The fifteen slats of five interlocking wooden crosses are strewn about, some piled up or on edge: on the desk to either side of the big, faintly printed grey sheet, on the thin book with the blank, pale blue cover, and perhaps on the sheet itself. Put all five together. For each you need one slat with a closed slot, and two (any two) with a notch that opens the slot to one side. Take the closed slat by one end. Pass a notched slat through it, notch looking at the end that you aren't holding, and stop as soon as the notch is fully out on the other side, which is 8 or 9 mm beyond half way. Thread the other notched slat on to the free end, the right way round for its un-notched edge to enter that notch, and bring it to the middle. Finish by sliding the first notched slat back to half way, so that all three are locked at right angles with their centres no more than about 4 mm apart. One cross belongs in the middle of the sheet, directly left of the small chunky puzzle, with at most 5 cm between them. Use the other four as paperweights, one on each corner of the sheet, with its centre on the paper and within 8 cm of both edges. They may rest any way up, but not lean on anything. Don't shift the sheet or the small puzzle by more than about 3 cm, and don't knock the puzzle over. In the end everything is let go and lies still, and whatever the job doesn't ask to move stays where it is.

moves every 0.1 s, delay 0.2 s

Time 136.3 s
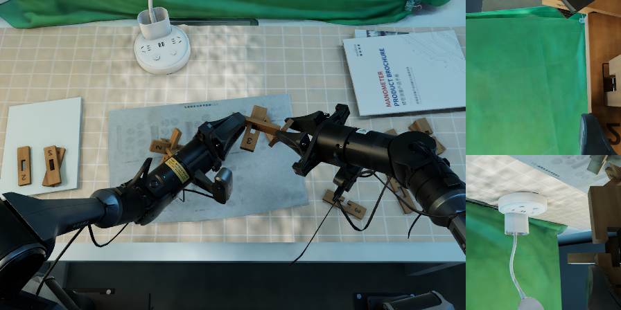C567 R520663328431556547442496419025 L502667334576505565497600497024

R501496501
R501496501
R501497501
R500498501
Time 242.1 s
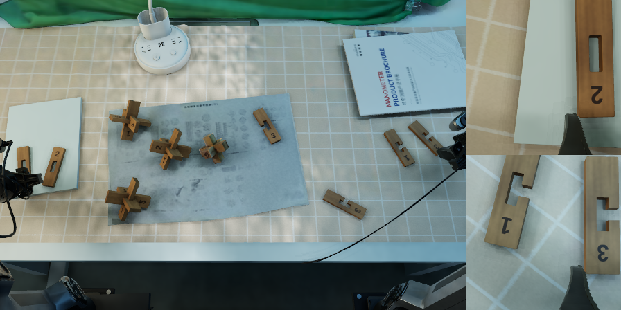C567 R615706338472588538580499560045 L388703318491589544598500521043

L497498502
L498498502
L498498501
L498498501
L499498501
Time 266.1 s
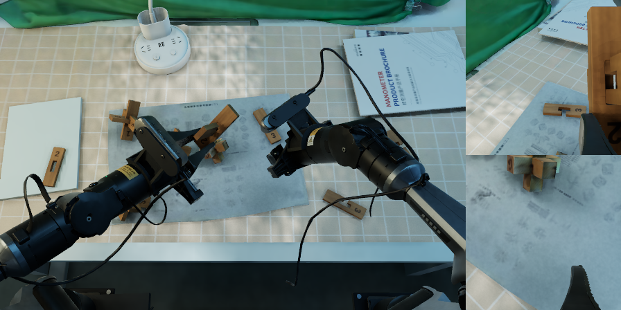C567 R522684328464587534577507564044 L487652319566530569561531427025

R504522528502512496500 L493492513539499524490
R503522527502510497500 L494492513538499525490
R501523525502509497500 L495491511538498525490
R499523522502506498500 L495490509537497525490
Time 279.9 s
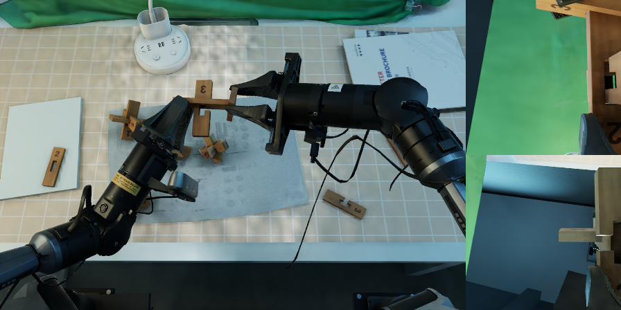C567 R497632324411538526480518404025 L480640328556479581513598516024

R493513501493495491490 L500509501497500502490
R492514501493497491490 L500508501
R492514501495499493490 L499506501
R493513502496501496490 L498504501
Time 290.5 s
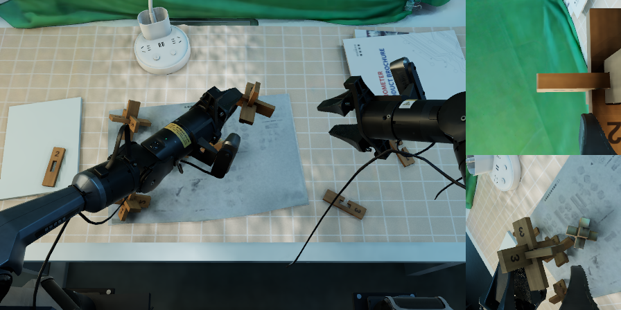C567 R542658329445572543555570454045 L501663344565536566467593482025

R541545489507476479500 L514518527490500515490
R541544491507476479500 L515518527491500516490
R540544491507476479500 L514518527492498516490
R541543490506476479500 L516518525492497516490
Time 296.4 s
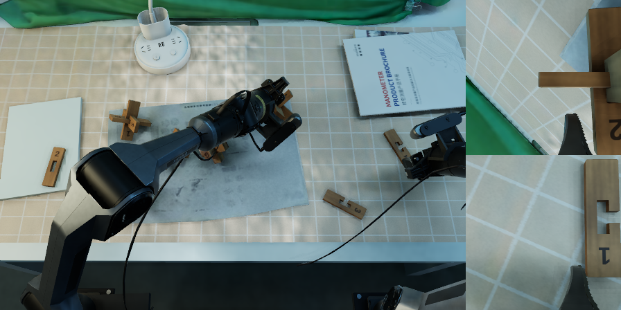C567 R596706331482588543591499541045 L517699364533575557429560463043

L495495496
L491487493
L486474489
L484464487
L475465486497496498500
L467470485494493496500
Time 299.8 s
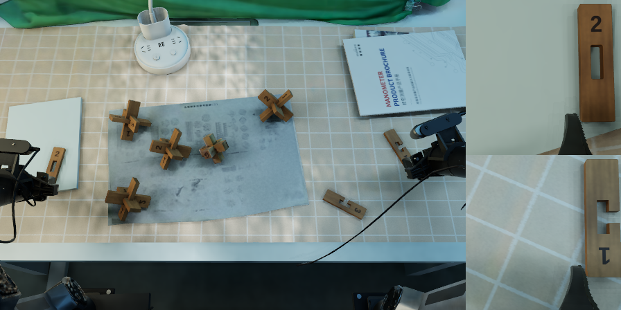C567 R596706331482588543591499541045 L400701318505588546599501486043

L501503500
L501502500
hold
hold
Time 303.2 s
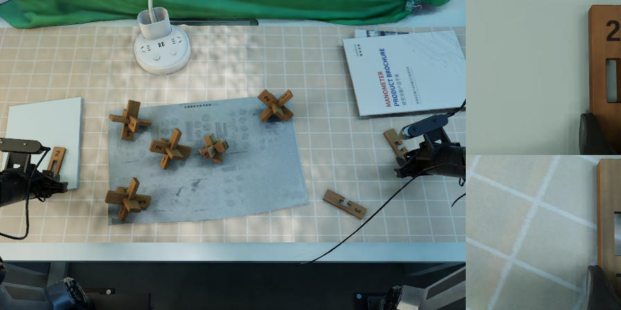C567 R595714335481588543591500541024 L401709322506588547599501487025

R492472498501499502490 L509473504502501497490
R487460497502498502490 L516461505502501495490
R476457493504496503490 L532459504502502489490
R467460489504495504490 L545461502501502485490
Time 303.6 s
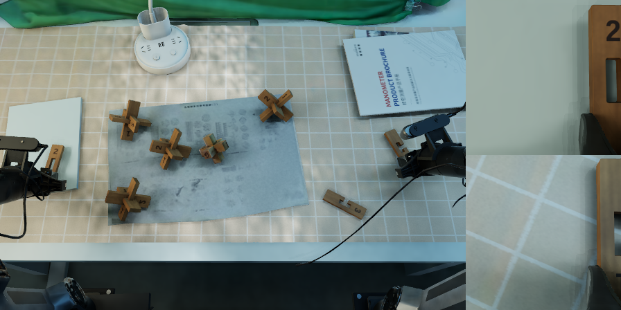C567 R593709333480588542591501541024 L403703322507587548599499487025

R454466481505492507490 L561465500501503480490
R445470475506491509490 L571466500501504477490
R440470471507490510490 L576465498500504474490
R438468471509489511490 L578463497500504473490
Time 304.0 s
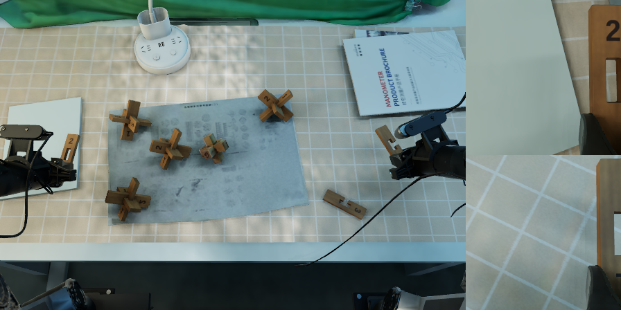C567 R581699328473585545588504547024 L420692322525585547597480484025

R439466470510488511490 L577462494499505472490
R439466469511488512490 L577461491498505472490
R439466468512487513490 L577459487496506471490
R440466466513486514490 L576458484494506471490
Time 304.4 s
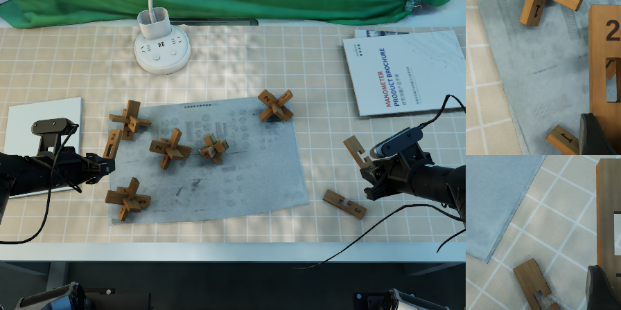C567 R561690318459577548582508557024 L444682319551575542586453481025

R442464464513485515490 L575458481492507471490
R443463462513484516490 L574457479491508472490
R448465465512485515490 L572455477490508472490
R453467468511486514490 L571453476489509472490
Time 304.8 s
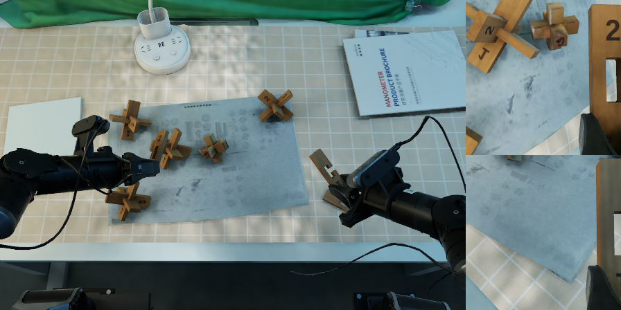C567 R542681307441563550571511570024 L468672313574560531567428482024

R459470476509488512490 L565454477488508475490
R463472483507491510490 L559457478487508477490
R468475493505495508490 L545466483489506482490
R472478500503498506490 L533474488491504487490
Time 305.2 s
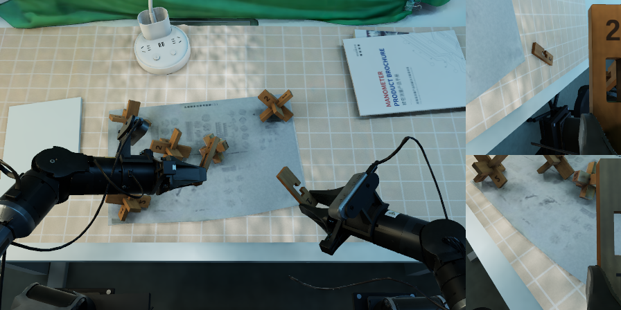C567 R527673298426550544557511582024 L490659304590542515543411488024

R478480504503500505490 L519483495495501492490
R483481505503501504490 L509488499498500495490
R489487504501501503490 L504492502
R494489503 L503493502
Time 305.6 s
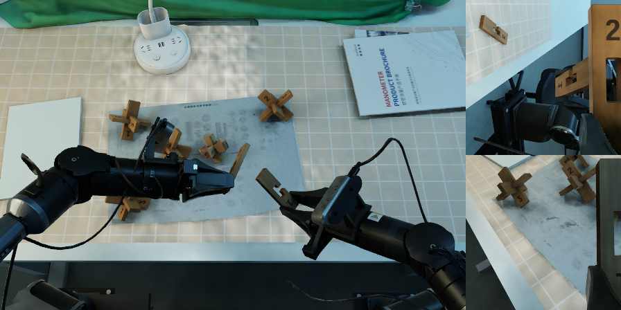C567 R520669298424546545555510583024 L497654301594534509535406494024

R496490502 L502493502
R497490501 L502493502
R497491501 L502494501
R497491501 L501496500
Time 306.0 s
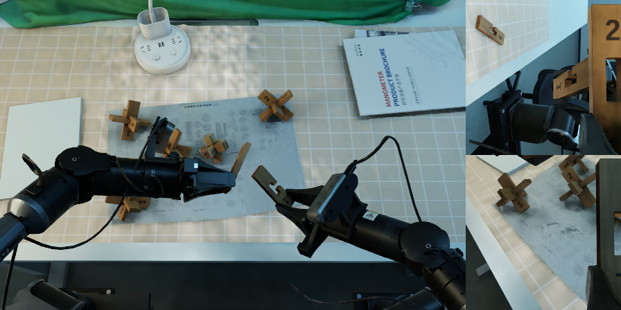C567 R519668298424546545556511582024 L498653301594533509533406495024

R497493501 L501498500
R498495500
R499498499
hold
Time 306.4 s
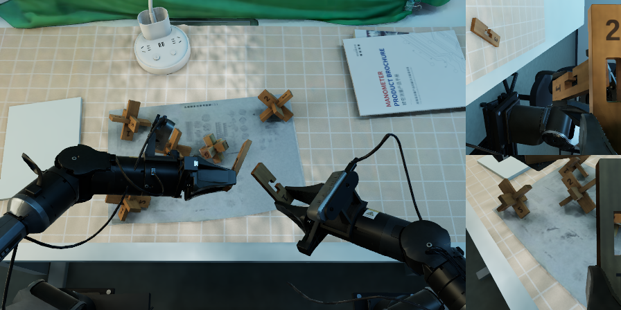C567 R518666299423545546555511582024 L498652301594532510533406495024

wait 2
R497499500
R494499501
R493499502499500501490
R493500505
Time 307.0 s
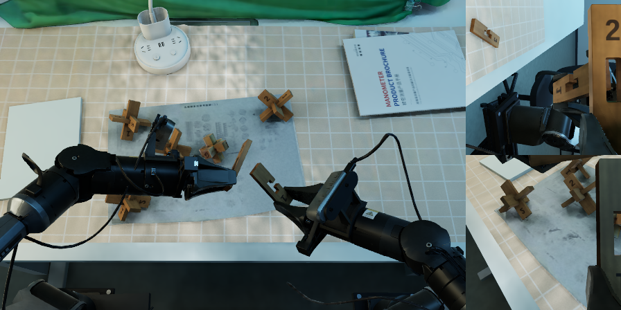C567 R517666298422544544554511584024 L498652301594532510533406494024

R494499506
R494499506
R495498506
R495499506
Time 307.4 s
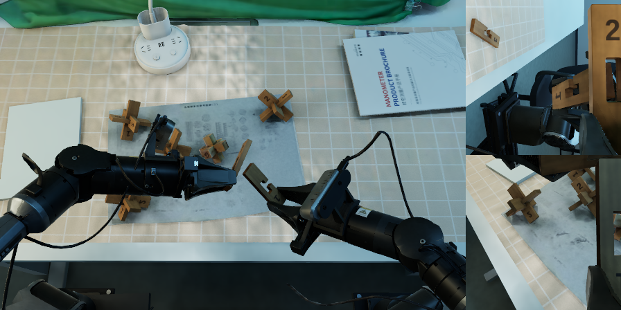C567 R515665299421544543553513584024 L498652301594532510533406494024

R496499505
R496499505
R496500505
R496501504
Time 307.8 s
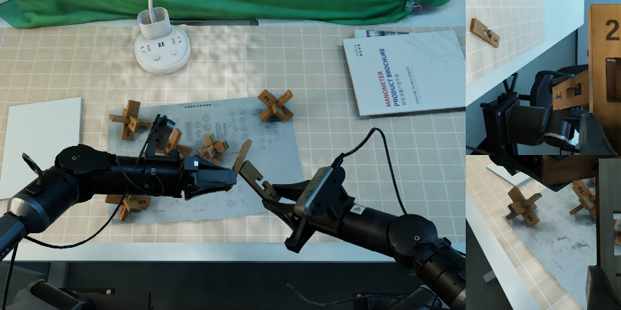C567 R513665299421544543553513584024 L498652301594532510532406494024

R496501503
R496502502
R496503500
R496503498 L501500497
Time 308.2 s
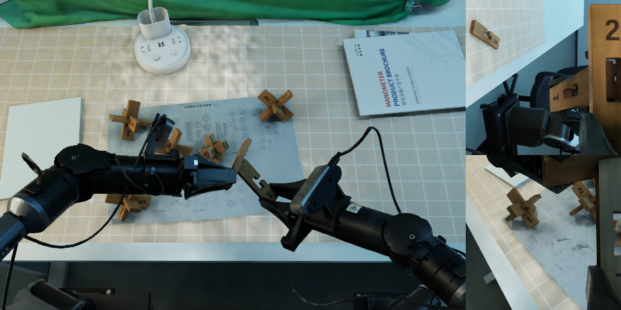C567 R512665300422544544555514583024 L498652302594532510533406494024

R496502496 L501500496
R496502494 L501500496
R496501493 L501500496
R496502492 L501500495
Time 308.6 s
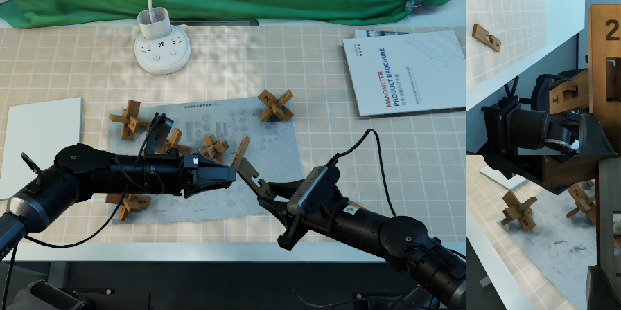C567 R511666300423544547557513581024 L498653303594532511533406494024

R496503492 L502500495
R497503493501497499490 L502500495
R497503493501496499490 L502500495
R497503493501496499490 L502499494
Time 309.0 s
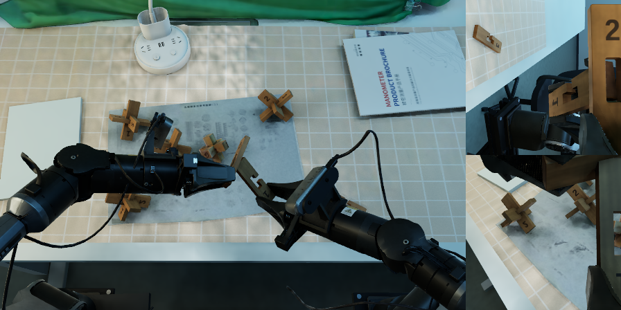C567 R511666300424544548559515580024 L497653303594532512533406495024

R497503493501496499490 L502499494
R497503493501496499490 L501499495
R498503494501496499490 L501499495
R498503494501496499490 L502499495
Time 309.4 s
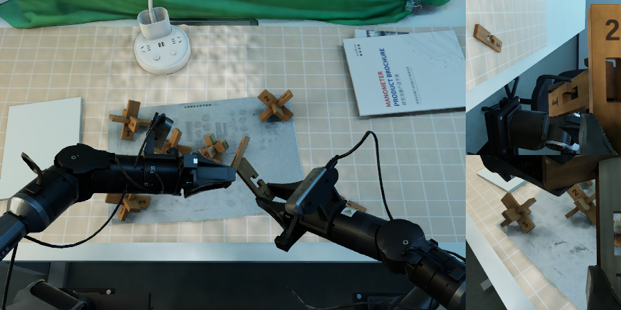C567 R511666300424544548558515580024 L497653303594532511533406495024

R498500493499495495490 L502499495
R499498492496495492490 L501499495
R500496492494493489490 L501499496
R501494493495491487490 L502498496
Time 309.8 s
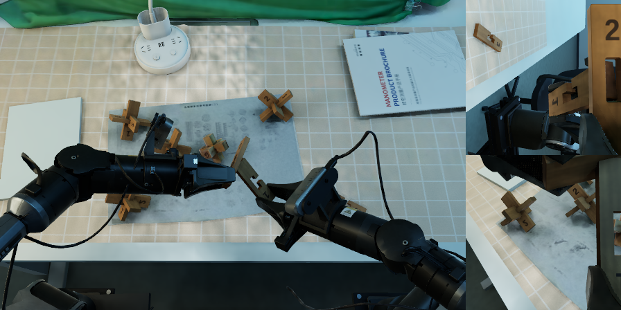C567 R511666300425547546559515580024 L497653303594533511533406495024

R500496493497491490490 L502498496
R499495495498491491490 L501499497
R499494497498490491490 L501499498
R498495497498491493490
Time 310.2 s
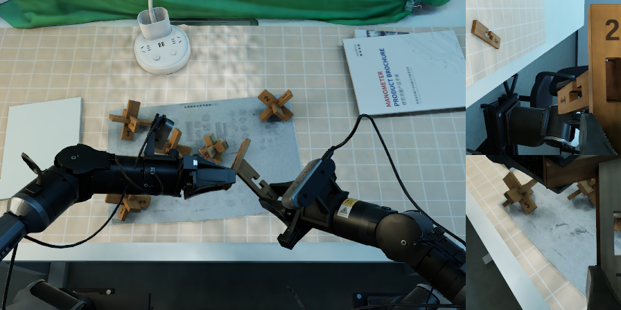C567 R512664299428556540556513582024 L498653302594532510533406495024

R498494498499490492490
R498493499499489492490
R498495498499490493490
R498495499500490494490
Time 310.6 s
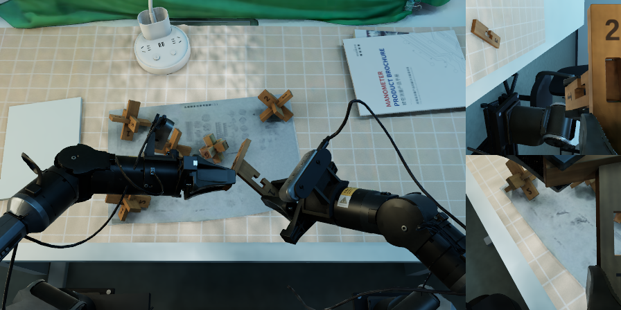C567 R513662300430564533551511585024 L498653301594532510533406494025

R498496501500489494490
R497496501500490496490
R497497502501491497490
R498499504501491497490
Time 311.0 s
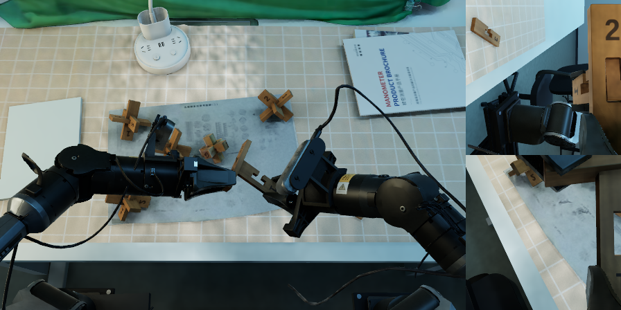C567 R513661301433569526544509589024 L498653301594532509533406494025

R499500503500494498490 L499499503
R499500503500496499490 L499499504
R499500504 L499499504
R498499505 L499500503
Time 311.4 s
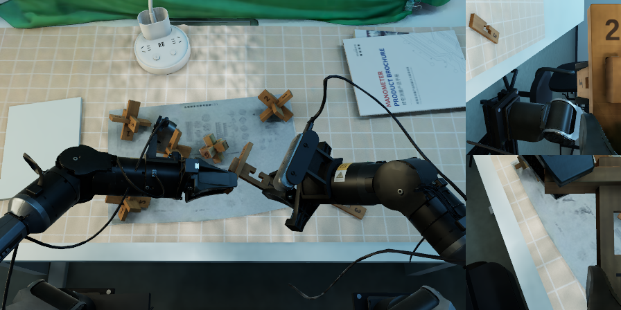C567 R513660302433570523538507592024 L498653300594532508532406494025

R497499506500499501490 L499500503
R495498507 L499500503
R494497507 L499500503
R495497506 L499500502
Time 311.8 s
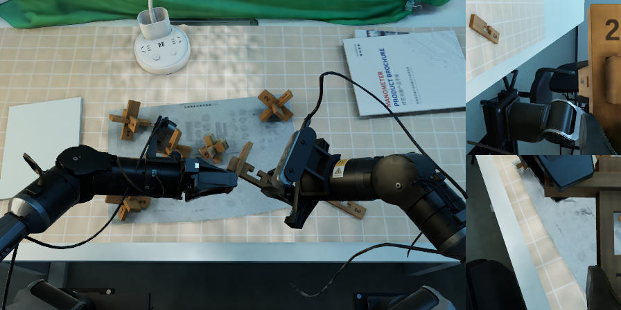C567 R512660303432570521536507593024 L498653300594532508533406494025

R494497506
R492496505
R493497504
R492497503500502502490
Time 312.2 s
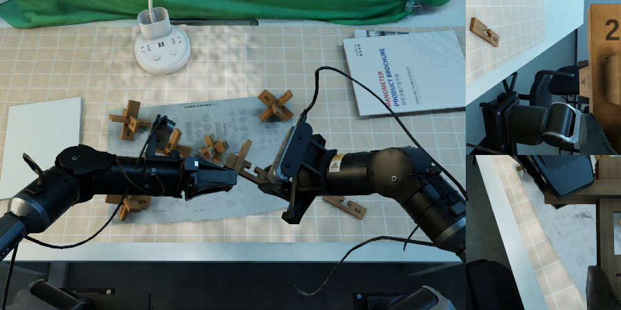C567 R511659304432571521535507593024 L498652301594532509532406495025

R491497503500503502490
R492497503
R491497502
R490497502499502501490
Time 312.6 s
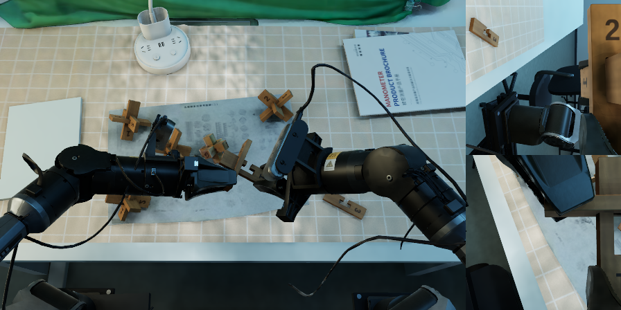C567 R509659304432570522537508592024 L498652301594532509532405495025

R491497502
R492497502
R491497502
R491497503
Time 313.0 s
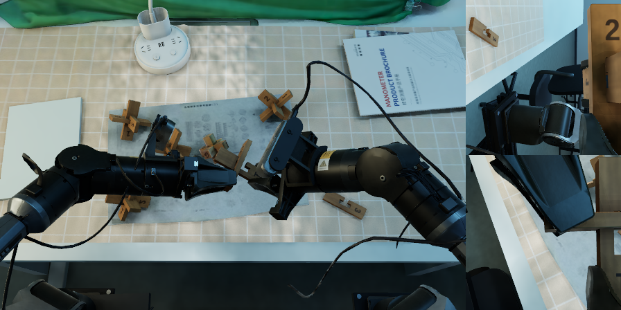C567 R507658305432570522539508592024 L498652301594532509532405494025

R491497503
R493498503
R495499503
R497499503501499501490
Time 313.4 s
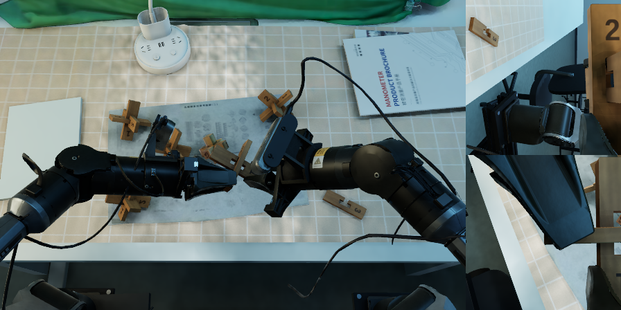C567 R505657306432570522539508592024 L498652301594532509532406494025

R498500504
R498500503
R498500503
R498500503
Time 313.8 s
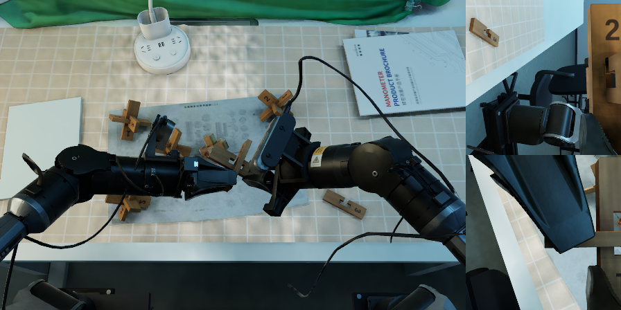C567 R505657306432570522538507592024 L498652301594532509532406494025

R498499502
R498499502
R498499502
R498499502
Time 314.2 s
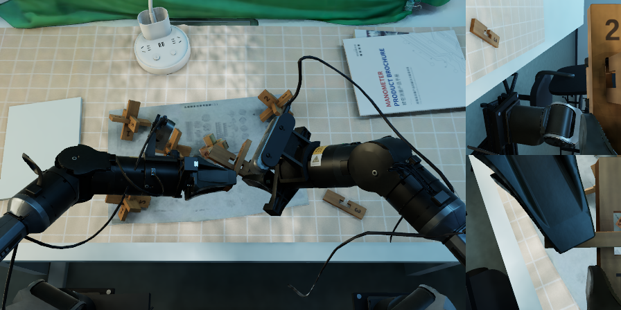C567 R505657306432570522538508592024 L498652301594532510532406494025

hold
hold
hold
hold
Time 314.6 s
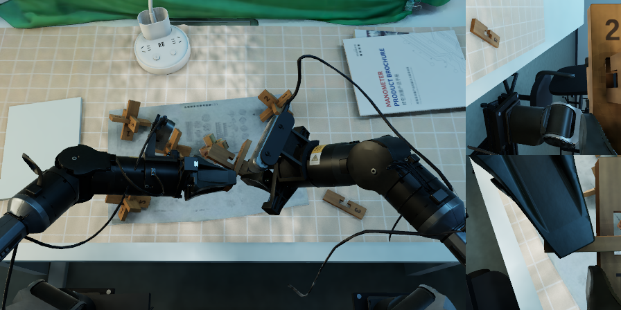C567 R504657307431570522537508592024 L498653301594532510532406494025

hold
hold
R499500501
R499499501
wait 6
R500500501500499500521
R500500501500499500521
R501500500500500500516
hold
hold
hold
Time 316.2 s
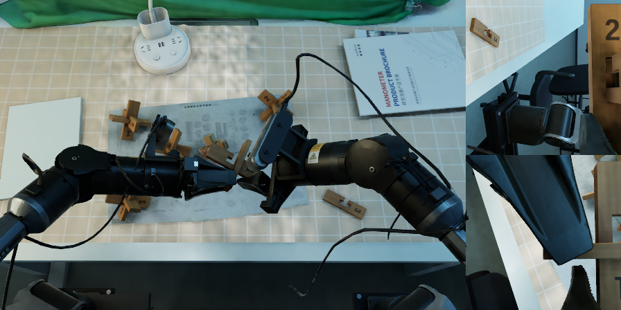C567 R504657307431569522537508592044 L498653301594532509532406494025

hold
R506500497
R511498496
R521497492
R528496489
R532500487500499499500
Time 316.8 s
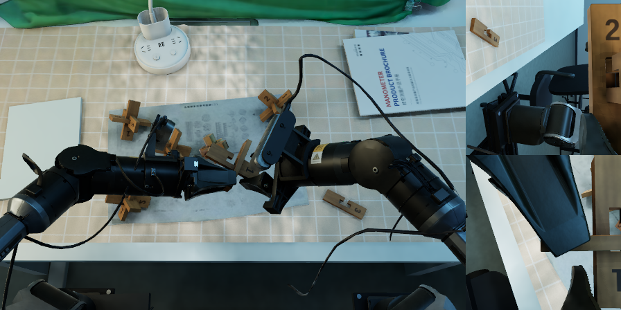C567 R506657307431569522538508592044 L498653301594532509532406494025

R533505487500499498500
R535515491499500495500 L501504500504500504490
R537523494498501493500 L501508499508501508490
R540531498498501490500 L500514501516500516490
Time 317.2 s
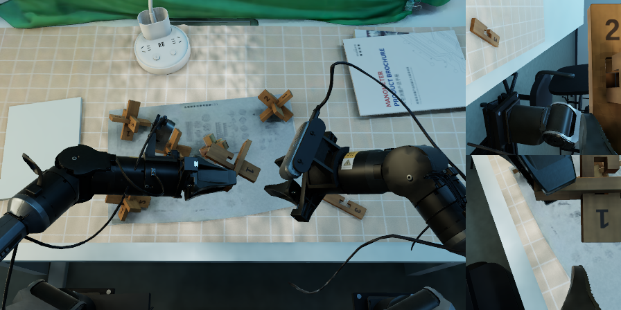C567 R517658303433571522538507592044 L498653301594532509533406494025

R542536499498501488500 L499517504523500521490
R544538500498501487500 L497517510531499524490
R545539500498501487500 L495516514537499524490
R545539500497501487500 L495515517541500523490
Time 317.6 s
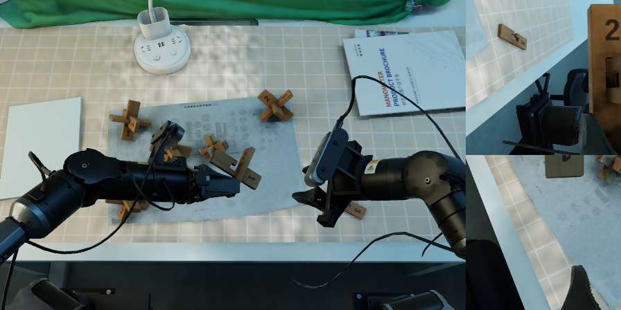C567 R530668304442578522542505591044 L499659300587548514550417474025

R545540499496501487500 L495514519542501522490
R546540499495502487500 L495516519542502520490
R547540500496502487500 L495517518543503518490
R547539501496502487500 L496516517543506515490
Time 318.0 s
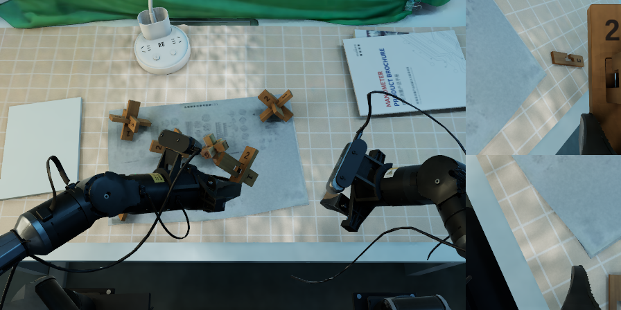C567 R545680304453586521545503589044 L499666303574558534565451441025

R547537500496502488500 L499514517542509512490
R540536499496501490500 L501513516540512510490
R533534498497500492500 L502511515540515509490
R522534499497500494500 L504509508535517506490
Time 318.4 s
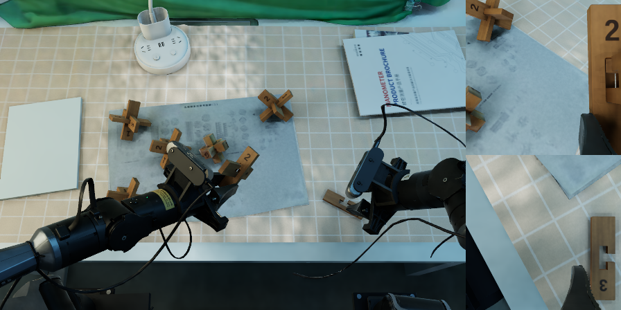C567 R560692304464591519548500588044 L497674307569551551563493422025

R514534499497500495500 L505507503530518504490
R507529499498500496500 L504504499522515502490
R502523499 L504502496515513500490
R500514498 L503499496509508499490
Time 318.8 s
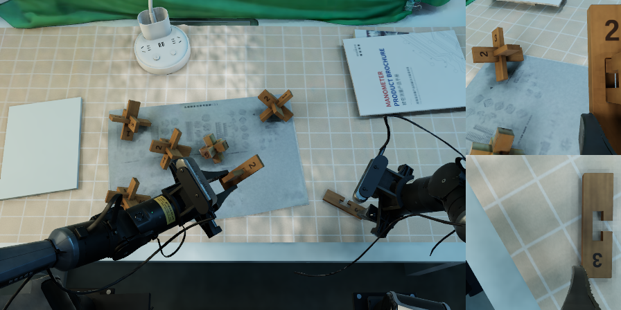C567 R565702304470594517548499588044 L497679308576540552545526415025

R499508498 L502498498505504498490
R498504497 L502497499503502497490
R498503497 L501496500502501498490
R498503496 L501496500502501498490
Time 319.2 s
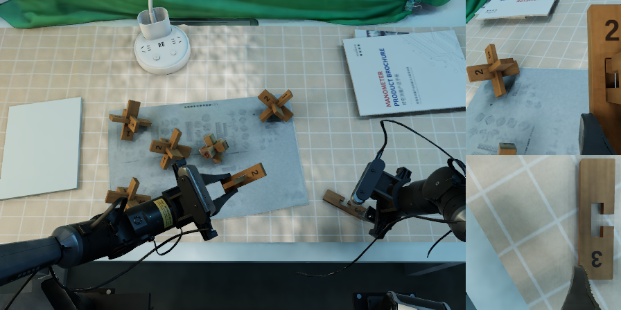C567 R566705305471594519548497587044 L498680308578537550540531414025

R498503496 L501496500
R498502497 L501496500
R499502498 L500498500
L500499500
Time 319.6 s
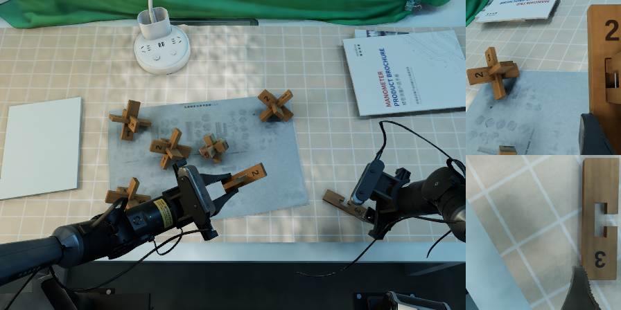C567 R565705304471594518548498588044 L498679308579536550540531414025

hold
hold
hold
R498506501
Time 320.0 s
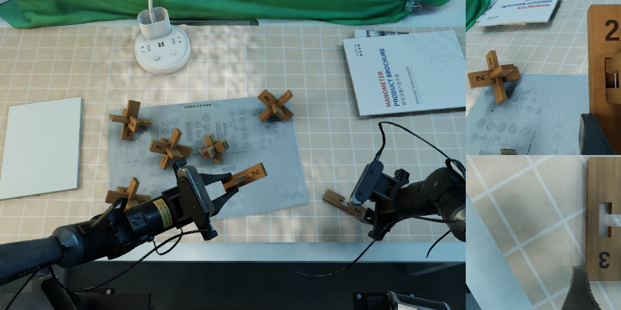C567 R565706304471594517548499588044 L498679308580535550540532414025

R497512502
R497513503
R497512504
R497510503
R497509503
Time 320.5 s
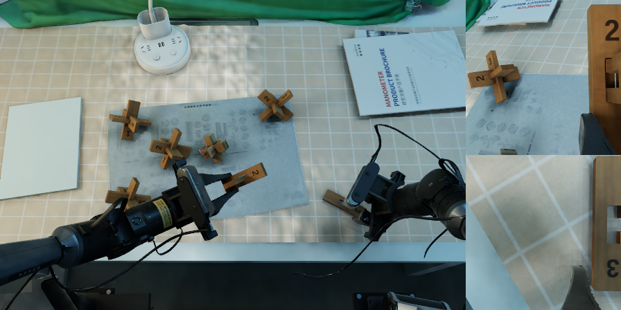C567 R564710305471594516548500587044 L498679308580535550540532414025

R498508502
R499505502
R499505502
R498506502
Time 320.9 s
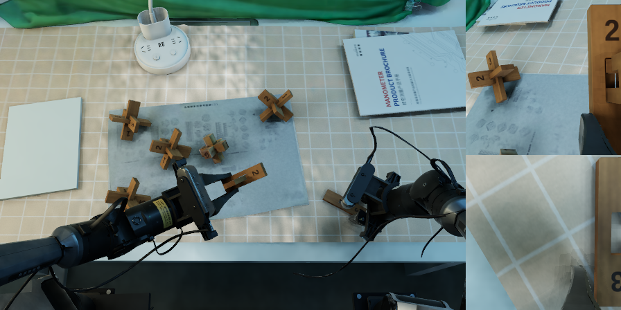C567 R564712305471594517549499587044 L498679308580535550540532414025

R499505501
R499503501
hold
hold
